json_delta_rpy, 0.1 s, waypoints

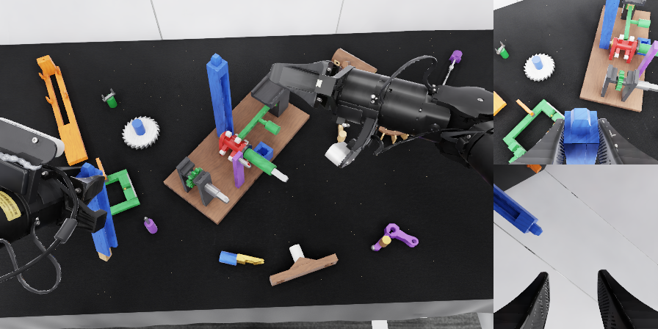R 344 -58 291, 49 86 -16, -48 42 77, 34. L 236 203 236, 62 -28 -73, -44 -90 -3, 23. Camera 2 -3 704, 47 0 -88, -4 -100 -2

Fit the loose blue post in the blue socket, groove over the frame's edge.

{"right": {"position": {"x": 3.9, "y": -0.1, "z": -1.1}, "rotation": {"roll": -0.2, "pitch": 0.3, "yaw": -0.4}}, "left": {"position": {"x": 4.7, "y": -2.8, "z": 9.0}, "rotation": {"roll": -0.9, "pitch": -1.5, "yaw": 0.2}, "grip": 0.00}}
